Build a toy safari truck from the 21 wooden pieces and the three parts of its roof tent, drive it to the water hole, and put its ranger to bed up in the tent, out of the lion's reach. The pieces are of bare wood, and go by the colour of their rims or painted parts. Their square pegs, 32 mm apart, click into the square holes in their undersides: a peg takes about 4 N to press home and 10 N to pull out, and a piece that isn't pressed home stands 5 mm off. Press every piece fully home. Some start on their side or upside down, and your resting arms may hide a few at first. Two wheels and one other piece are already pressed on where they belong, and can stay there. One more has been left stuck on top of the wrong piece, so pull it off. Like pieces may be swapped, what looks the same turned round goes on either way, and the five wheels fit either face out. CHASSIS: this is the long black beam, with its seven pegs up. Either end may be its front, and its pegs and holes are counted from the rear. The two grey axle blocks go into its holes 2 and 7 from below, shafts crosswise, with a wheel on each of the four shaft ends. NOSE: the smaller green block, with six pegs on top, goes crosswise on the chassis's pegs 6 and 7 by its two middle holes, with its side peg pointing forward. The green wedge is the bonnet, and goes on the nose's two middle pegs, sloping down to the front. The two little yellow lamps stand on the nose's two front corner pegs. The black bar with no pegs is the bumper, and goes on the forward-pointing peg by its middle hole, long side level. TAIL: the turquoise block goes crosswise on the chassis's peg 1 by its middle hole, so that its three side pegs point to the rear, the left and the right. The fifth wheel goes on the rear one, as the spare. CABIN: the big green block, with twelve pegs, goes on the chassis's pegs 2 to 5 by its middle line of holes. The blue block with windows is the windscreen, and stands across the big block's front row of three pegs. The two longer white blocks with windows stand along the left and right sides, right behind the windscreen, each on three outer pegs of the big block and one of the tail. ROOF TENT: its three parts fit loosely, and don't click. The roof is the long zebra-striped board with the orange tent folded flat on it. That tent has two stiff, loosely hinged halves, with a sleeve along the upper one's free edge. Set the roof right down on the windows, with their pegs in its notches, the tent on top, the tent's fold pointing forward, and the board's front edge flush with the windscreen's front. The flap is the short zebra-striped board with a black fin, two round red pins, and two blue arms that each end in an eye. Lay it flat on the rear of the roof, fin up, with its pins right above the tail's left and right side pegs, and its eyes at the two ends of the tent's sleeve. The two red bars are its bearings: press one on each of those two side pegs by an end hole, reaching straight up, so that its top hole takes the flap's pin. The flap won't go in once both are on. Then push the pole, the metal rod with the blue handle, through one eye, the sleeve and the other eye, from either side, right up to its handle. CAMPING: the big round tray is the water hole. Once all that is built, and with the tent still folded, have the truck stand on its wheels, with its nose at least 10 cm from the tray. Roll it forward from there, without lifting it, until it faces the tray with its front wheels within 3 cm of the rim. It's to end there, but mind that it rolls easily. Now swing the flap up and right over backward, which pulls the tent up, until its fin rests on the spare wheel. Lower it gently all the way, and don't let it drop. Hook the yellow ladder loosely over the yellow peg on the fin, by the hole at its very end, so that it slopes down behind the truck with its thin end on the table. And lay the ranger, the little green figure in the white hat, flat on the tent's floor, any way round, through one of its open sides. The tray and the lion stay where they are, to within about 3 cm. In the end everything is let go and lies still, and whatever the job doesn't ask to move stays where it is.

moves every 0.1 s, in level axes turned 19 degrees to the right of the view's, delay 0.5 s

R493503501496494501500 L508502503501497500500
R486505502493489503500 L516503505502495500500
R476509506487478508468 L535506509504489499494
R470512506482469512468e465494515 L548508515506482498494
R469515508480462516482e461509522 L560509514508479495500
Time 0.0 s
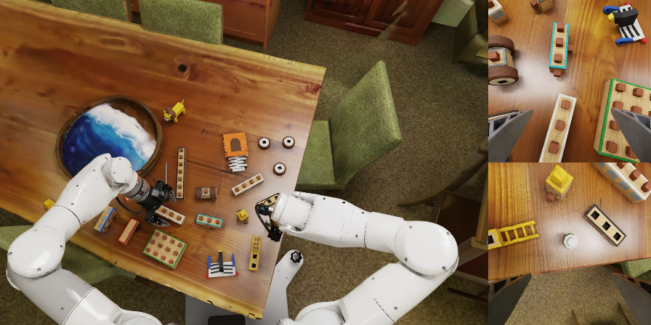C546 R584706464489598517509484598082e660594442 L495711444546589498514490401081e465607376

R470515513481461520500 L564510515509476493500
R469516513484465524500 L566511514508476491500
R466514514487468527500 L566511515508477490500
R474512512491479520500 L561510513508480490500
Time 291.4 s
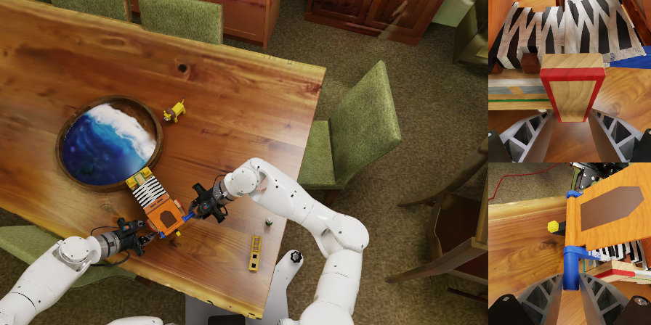C546 R512702445442572461422465551015e631653450 L483717427540571558583499444031e464607330

R498503500
R498502500
R498502500
R498501500
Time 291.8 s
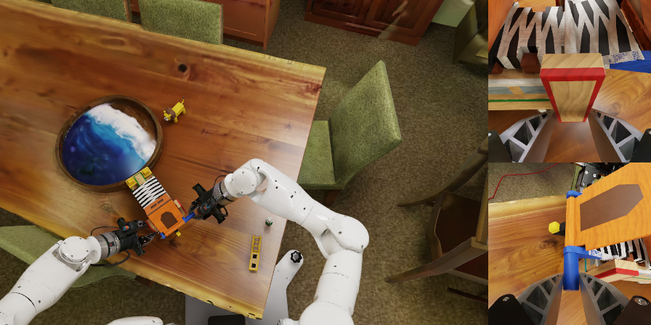C546 R513702445442572461422465551015e631654450 L483717427540571558583499444031e464607330

R498502500
R498501500e499506497
Re499506497
R498498500
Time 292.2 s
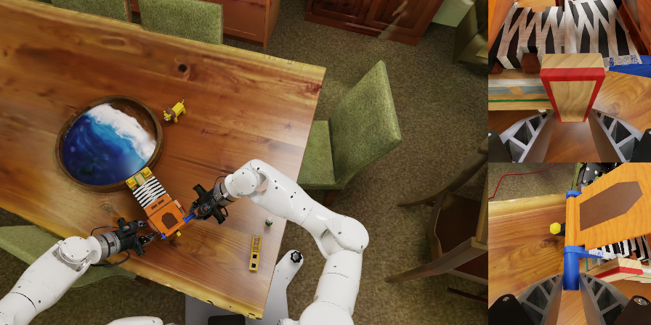C546 R513704445442572461422465551015e631654450 L484717427541570558582499443031e464607330

R498497500
R498497500
R498498500
R498498500
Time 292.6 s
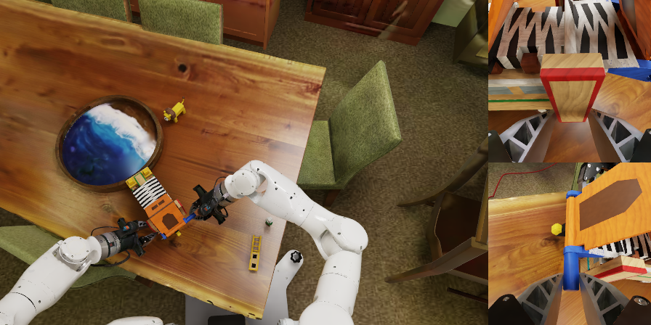C546 R513705445443572462422465551015e631655449 L484717427541570558582499443031e464607330

R498498499
R498500499
R498501500
R498501500
R499502500
R499502500
R499502500
R499503500
R500500500
hold
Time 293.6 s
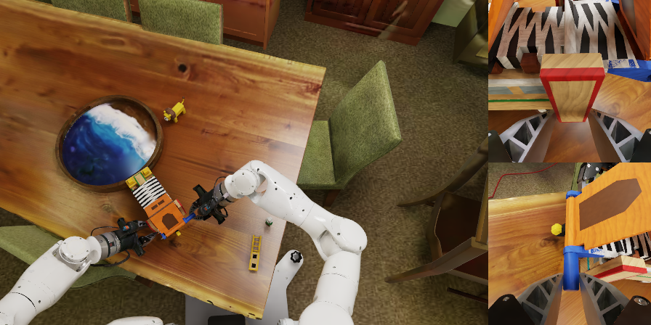C546 R512705445442572461422465552015e630656449 L483717427540571558583499444031e464607330

R501500500
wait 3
R500501500
R500503500
R500503501
R500504501
R500504501
R500505501
R500500500
hold
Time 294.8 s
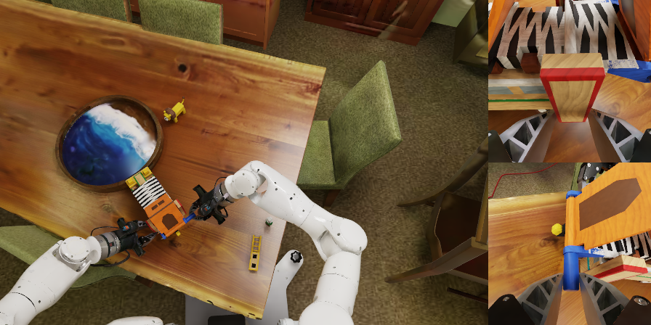C546 R512705445442572461422464551015e631656449 L483717427540571558583499444031e464607330

R501500500
hold
hold
R501501500
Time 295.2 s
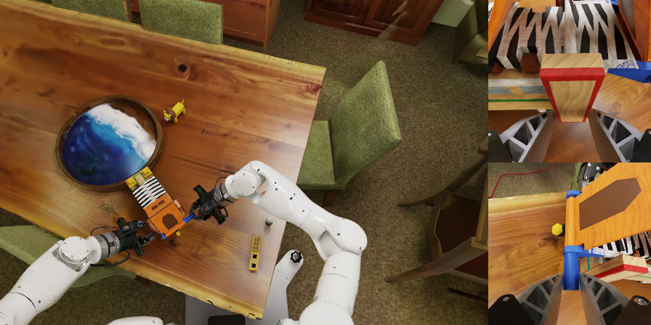C546 R512706445442571461422464552015e631656449 L483717427540571558583499444031e464607330

R501502500 L499500501
R501502500500500500514 L499500501500500500515
R501502500500500500507 L499500501500500500515
R501502500 L498501500500499501510
R502502500 L497501499
R502502500 L497501499
